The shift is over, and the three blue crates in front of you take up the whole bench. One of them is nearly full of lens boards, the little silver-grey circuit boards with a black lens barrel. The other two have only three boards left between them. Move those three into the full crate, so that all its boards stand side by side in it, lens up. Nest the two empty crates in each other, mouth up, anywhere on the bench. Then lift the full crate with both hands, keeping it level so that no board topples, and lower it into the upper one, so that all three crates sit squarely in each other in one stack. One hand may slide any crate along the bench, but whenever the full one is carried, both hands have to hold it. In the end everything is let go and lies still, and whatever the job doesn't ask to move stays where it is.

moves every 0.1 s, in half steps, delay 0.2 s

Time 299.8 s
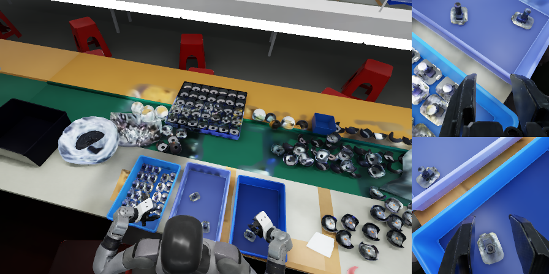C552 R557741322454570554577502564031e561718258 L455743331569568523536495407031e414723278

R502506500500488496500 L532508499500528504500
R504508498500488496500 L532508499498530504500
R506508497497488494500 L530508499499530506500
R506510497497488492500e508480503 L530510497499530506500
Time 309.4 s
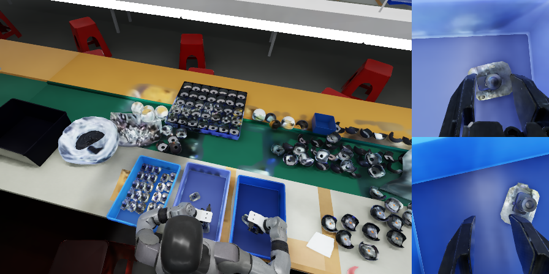C552 R560763324454587520538499593031e570711274 L509767325554583483472498404031e444733320

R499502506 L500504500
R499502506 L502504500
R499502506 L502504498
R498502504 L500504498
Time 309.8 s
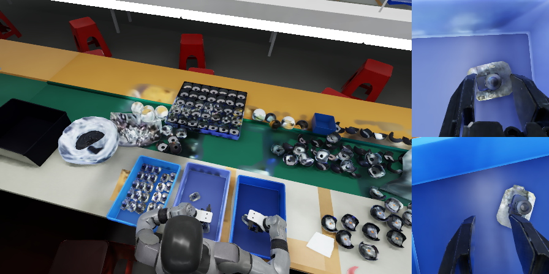C552 R560763325454587520538499593031e570712275 L509768325554583483472498404031e444733320

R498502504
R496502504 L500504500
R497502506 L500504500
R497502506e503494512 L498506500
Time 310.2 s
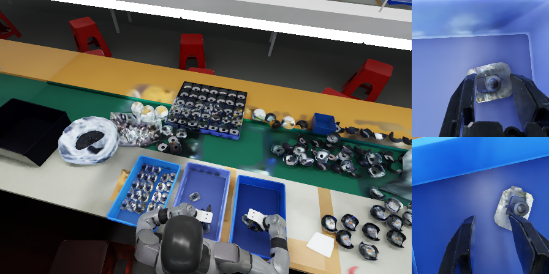C552 R560763326454587520538499593031e570712276 L510768325554582482472498404031e445733319

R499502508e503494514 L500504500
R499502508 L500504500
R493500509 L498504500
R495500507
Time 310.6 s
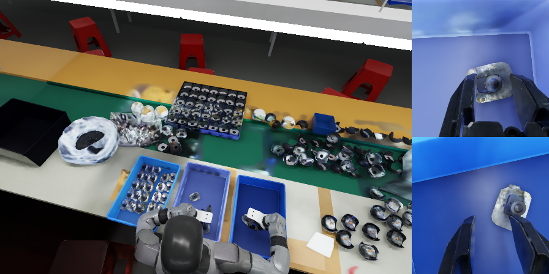C552 R561764327456588518537499593031e570711277 L510769325554582482472498404031e444734319

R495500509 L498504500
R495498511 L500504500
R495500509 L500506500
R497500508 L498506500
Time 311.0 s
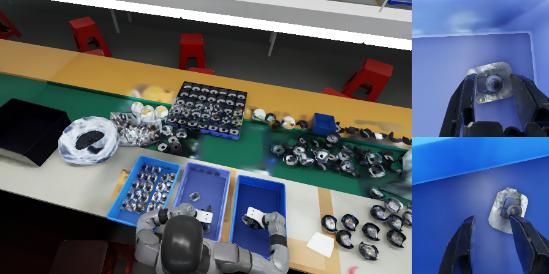C552 R560764329455587519537499593031e570712278 L510769325554582482472498404031e444734319

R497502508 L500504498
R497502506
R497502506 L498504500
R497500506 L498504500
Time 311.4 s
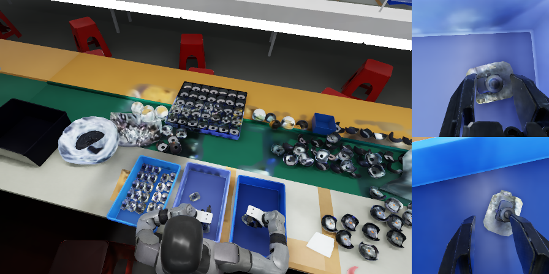C552 R560763330455587519537499593031e570712280 L510770325554582482472498404031e444734319

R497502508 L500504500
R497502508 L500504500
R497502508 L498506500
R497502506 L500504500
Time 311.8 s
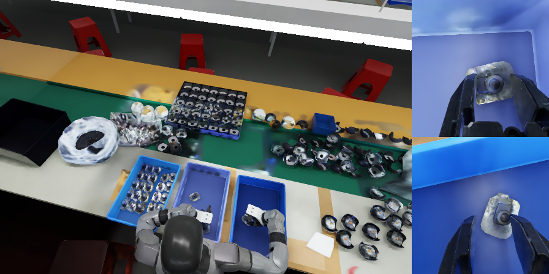C552 R560763332454587519537499593031e570712281 L510771325554583482472498404031e444734319

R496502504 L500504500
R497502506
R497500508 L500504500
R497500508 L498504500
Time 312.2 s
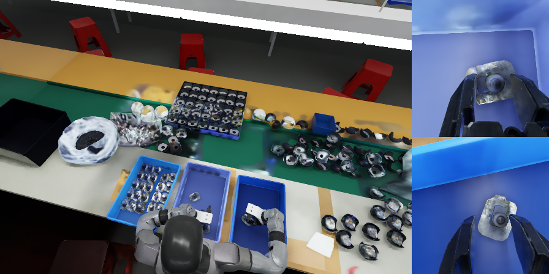C552 R560763333454587519538499593031e570713282 L510771325554583482472498404031e444734318

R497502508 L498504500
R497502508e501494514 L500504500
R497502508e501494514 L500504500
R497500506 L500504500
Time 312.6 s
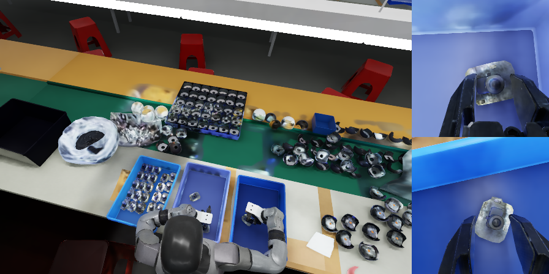C552 R559763334454587519537499593031e570713283 L510772325554582482472498404031e444735318

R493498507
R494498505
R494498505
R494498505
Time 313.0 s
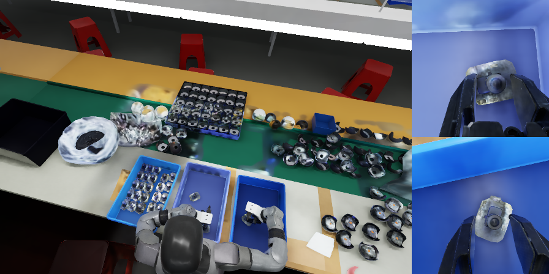C552 R560764334455588518537500593031e570713284 L510772325554583483472498404031e444735318

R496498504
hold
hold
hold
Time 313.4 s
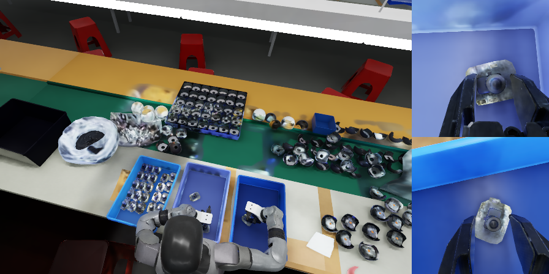C552 R559764335455587518537500593031e570713284 L510772325554583482472498404031e444735318

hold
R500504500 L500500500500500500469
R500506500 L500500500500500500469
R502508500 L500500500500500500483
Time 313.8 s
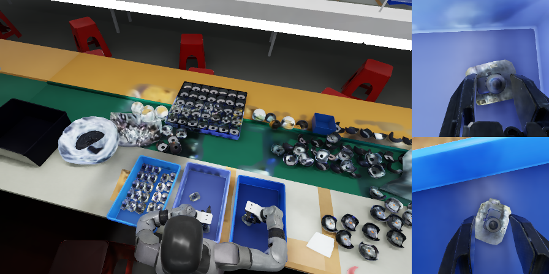C552 R559764335454587518537500593031e570713284 L510772325554583482472498404025e444735318

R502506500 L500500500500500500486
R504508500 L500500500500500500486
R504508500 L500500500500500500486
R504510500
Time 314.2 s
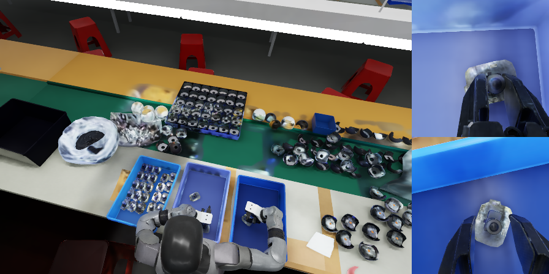C552 R559765335454587519537500593031e570713285 L510772325554583482472498404015e444735318

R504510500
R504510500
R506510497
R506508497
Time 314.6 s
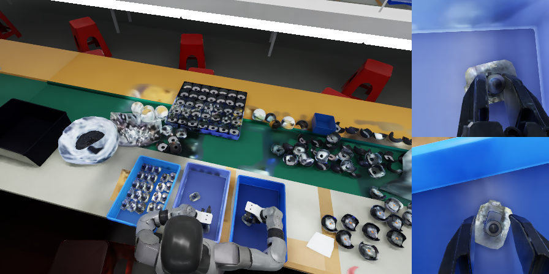C552 R559766335453586519538500593031e569714285 L510772325554583482472498404015e444735318

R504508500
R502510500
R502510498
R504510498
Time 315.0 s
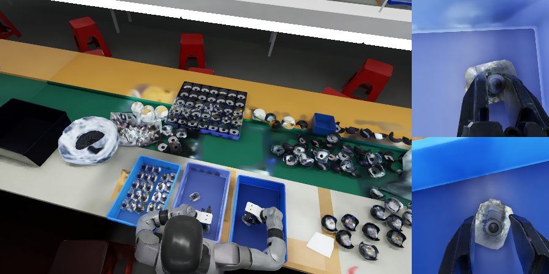C552 R559767335453586519538500593031e569715285 L510772325554583482472498404015e444735318

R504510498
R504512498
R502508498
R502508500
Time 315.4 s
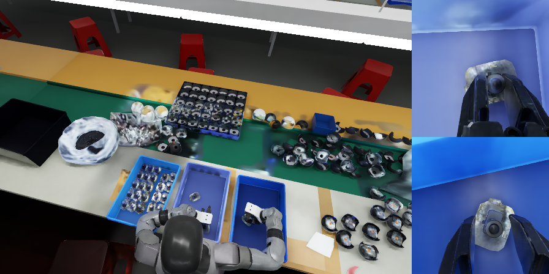C552 R559768335453586519538500593031e569716285 L510772325554583482472498404015e444735318

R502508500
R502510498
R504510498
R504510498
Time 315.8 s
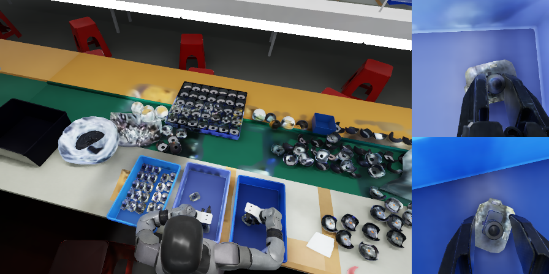C552 R559769335453586519538500593031e569717286 L510772325554583482472498404015e444735318

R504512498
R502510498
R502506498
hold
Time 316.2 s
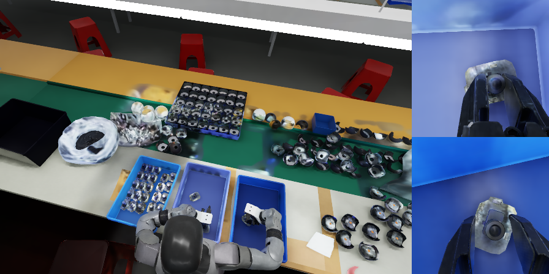C552 R559771335453586519538500593031e568717286 L510772325554583482472498404015e444735318

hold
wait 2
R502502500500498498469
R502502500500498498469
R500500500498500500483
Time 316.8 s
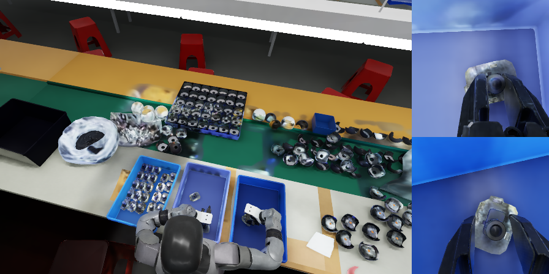C552 R559771335454587519538500593031e568718286 L510772325554583482472498404015e444735318

R500500498498500500486
R500500498498500500486
R500500500500500500486
hold
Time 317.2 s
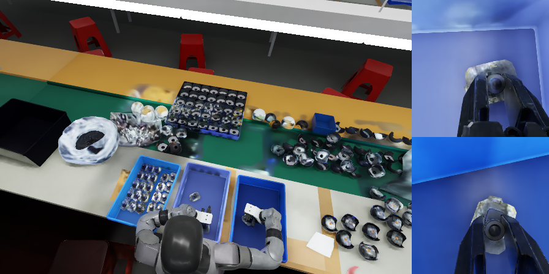C552 R559771335454587519537500593015e568718286 L510772325554583482472498404015e444735318

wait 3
R500478498 L500478500
R500456500 L500458500
R494434503 L498436500
R487424509 L496428498
R483434508 L492438499
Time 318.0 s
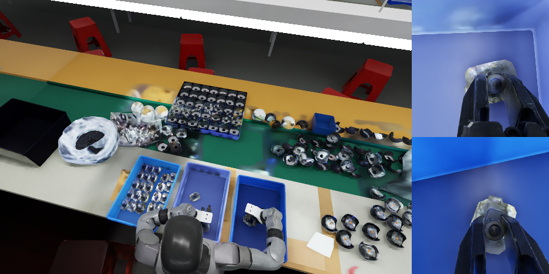C552 R560768334456588517537500593015e569715285 L509769326553583484472499404015e445733319

R479446508 L488448499
R474458506 L482460502
R471462507502498502490 L478462502500502500490
R469470507 L474470502
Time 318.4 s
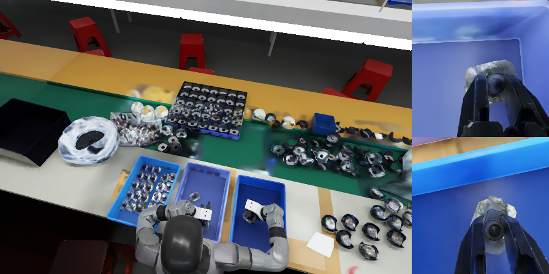C552 R558758335455588517537501593015e571709284 L508759325554583483472498404015e445730322

R469474507 L474474502
R473480509504498502490 L478480502
R472484507 L478482502500504498490
R469488507502498502490 L476486502
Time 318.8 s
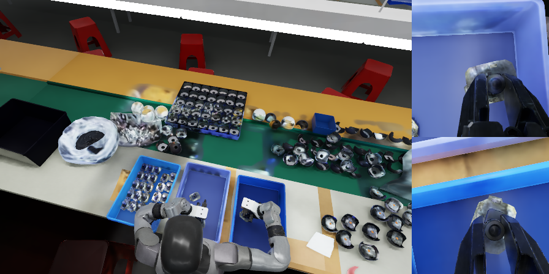C552 R553754335455588516535501594015e571706284 L503755326553583483472498404015e441727323

R467488507 L472488505
R466492505502496502490 L474490502502504496490
R466496503 L472492503502506496490
R464496503 L472492503500506498490
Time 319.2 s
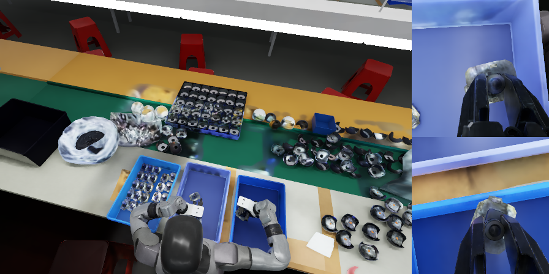C552 R548752336454588516534501594015e571706285 L498753327553583482470498404015e436725322

R462498504502496502490 L472492501
R472498501 L480494500
R472498503 L478494502502504498490
R470498503500498500490 L476494502
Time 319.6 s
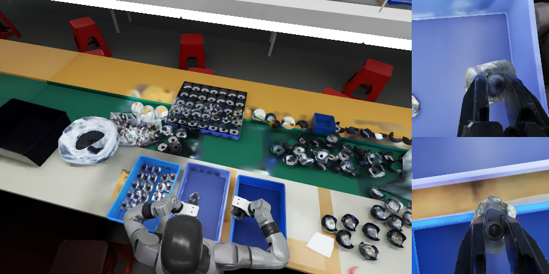C552 R542752336454588515531500595015e571706286 L493753327552583481468498405015e431724319

R464498503 L470494505
R464500501500496502490 L472494505500504498490
R466502499 L472494505
R464500501500496502490 L472496505
